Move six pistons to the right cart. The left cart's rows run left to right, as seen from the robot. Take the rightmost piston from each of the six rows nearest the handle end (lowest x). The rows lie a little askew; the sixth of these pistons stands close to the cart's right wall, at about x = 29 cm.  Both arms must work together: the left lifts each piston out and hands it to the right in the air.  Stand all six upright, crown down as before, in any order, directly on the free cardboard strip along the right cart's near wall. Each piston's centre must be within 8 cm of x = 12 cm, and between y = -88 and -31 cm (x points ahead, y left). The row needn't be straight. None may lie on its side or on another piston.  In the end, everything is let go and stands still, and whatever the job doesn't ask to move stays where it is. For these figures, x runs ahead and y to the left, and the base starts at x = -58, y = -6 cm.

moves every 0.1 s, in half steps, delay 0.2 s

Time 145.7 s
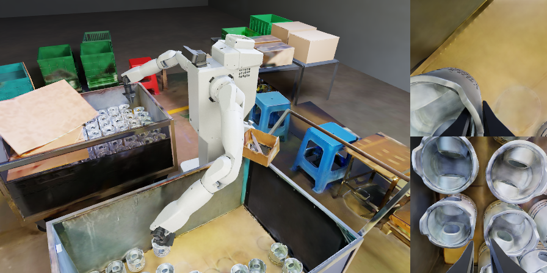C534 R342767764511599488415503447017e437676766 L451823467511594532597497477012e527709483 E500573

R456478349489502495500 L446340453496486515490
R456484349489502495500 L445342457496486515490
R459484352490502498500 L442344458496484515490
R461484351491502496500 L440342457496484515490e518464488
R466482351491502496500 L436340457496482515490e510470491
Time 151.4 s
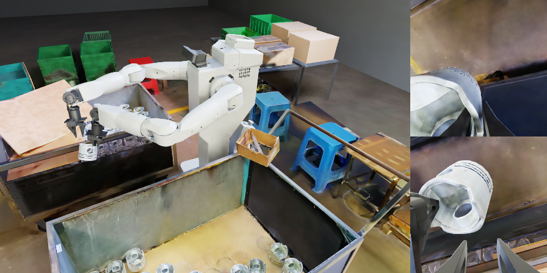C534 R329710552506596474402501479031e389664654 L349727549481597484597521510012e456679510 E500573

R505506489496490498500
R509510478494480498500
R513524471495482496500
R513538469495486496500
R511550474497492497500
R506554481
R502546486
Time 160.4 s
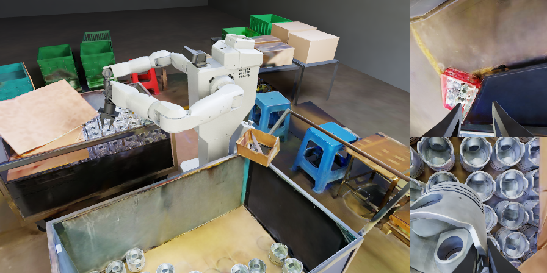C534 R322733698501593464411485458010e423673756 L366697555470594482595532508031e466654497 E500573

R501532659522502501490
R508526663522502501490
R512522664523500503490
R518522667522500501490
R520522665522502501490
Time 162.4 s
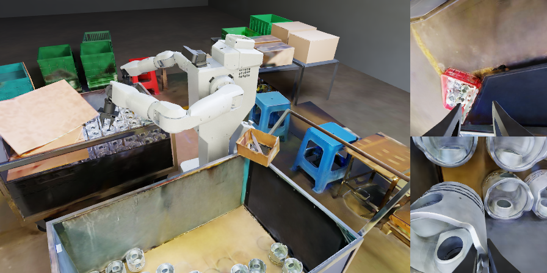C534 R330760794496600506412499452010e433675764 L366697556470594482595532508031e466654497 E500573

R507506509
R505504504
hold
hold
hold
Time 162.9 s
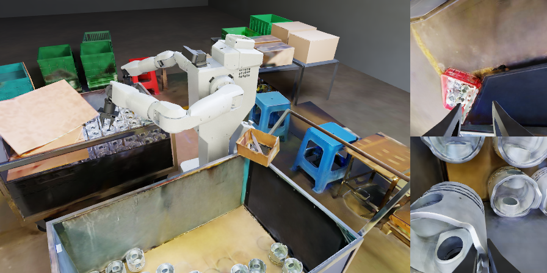C534 R332761796497600508412501452010e434675764 L366697556470594482595532508031e466654497 E500573

hold
R501512498500498500490
R504524495500494500490
R505538493
R503546493
R499552493
R497556492
R498574490
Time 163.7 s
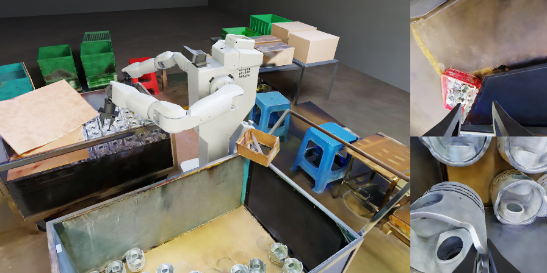C534 R333767797497600508413501450010e433677763 L366697556470594482595532508031e466654497 E500573

R498590490
R498588488e477558466
R500578485e481558468
R498562488e487548475
R510560502e490540478
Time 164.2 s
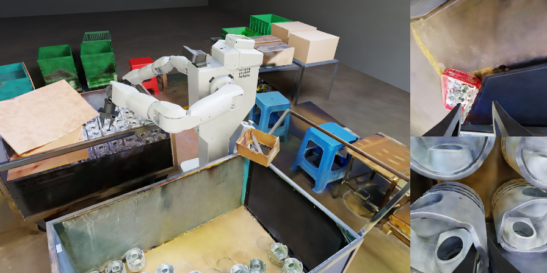C534 R332782795496600508414500450010e428685758 L366697556470594482595532508031e466654497 E500573

R515546506
R502528501
R497512501
R500508500
R501504503
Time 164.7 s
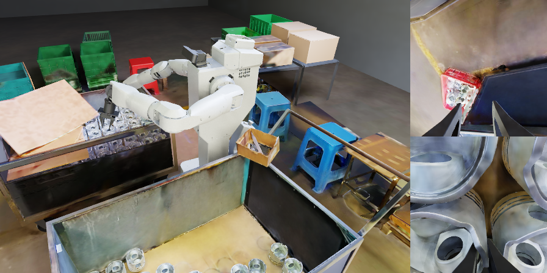C534 R332791794497600507414501450010e426691753 L366697556470594482595532508031e466654497 E500573

R500504504
R501504503
R500504500
R500504500
hold
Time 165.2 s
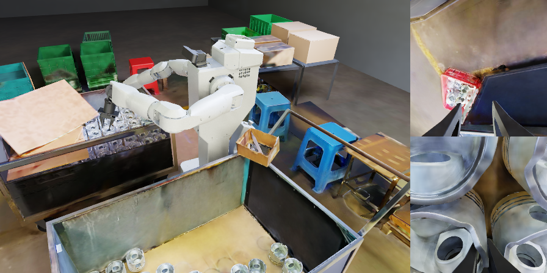C534 R332792794497600507414501450010e425692753 L366697556470594482595532508031e466654497 E500573

hold
hold
hold
R500502500500498500514
R500502500500498500506
R500502500500500500505
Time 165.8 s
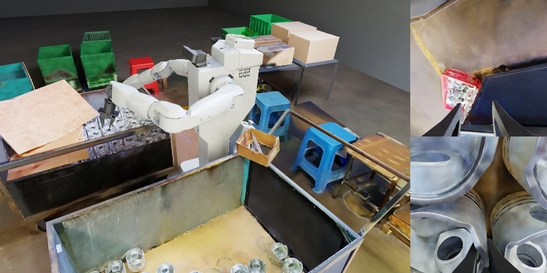C534 R332792794497600508414501450010e425692753 L366697556470594482595532508031e466654497 E500573

R501506494
R501510492
R501508494
R500506496
R500506496
R501504498
R501504498
R501504498
hold
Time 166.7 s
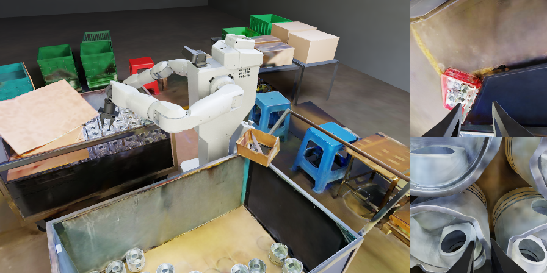C534 R332791796496600508414501450016e426691753 L366697556470594482595532508031e466654497 E500573

hold
R500490500
R500478500
R499452502
R497430507
R501398509
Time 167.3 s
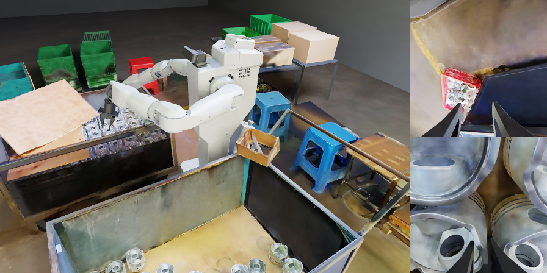C534 R332790793498600508414502449016e427689755 L366697556470594482595532508031e466654497 E500573

R500380504
R503360493
R504352486
R508354475
R508362471
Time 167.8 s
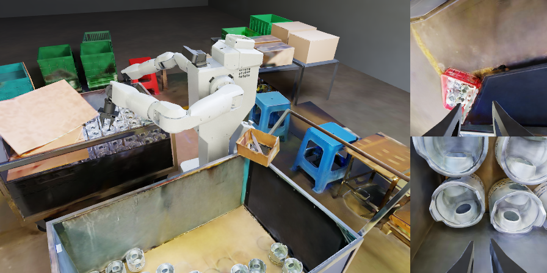C534 R333764792498600508414503449016e435677765 L366697556470594482595532508031e466654497 E500573

R510388467
R510408472
R509438478
R507460483
R503484493
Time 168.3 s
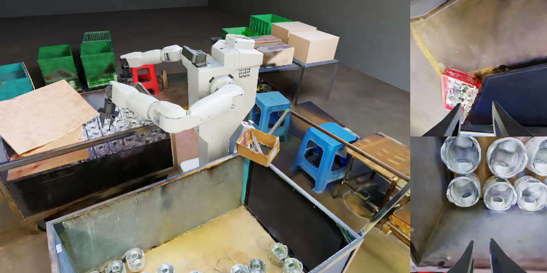C534 R336735785496600508413501450016e445668771 L366697556470594482595532508031e466654497 E500573

R501496498
hold
hold
hold
hold
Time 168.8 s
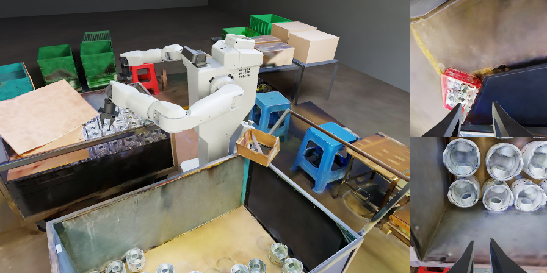C534 R336732783497600508414501449016e446667772 L366697556470594482595532508031e466654497 E500573

hold
hold
hold
hold
hold
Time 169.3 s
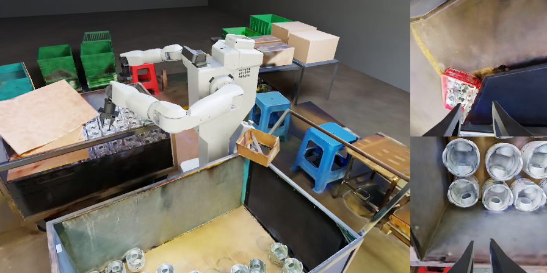C534 R336732783497600508414501450016e446667772 L366697556470594482595532508031e466654497 E500573

hold
hold
hold
hold
hold
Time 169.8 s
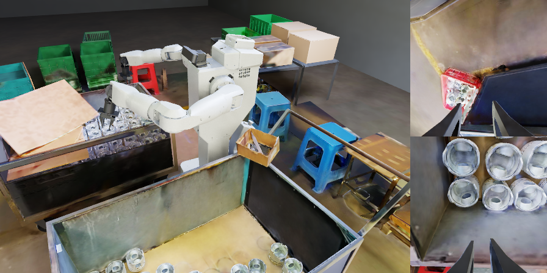C534 R336732783497600508414501450016e446667772 L366697556470594482595532508031e466654497 E500573

done
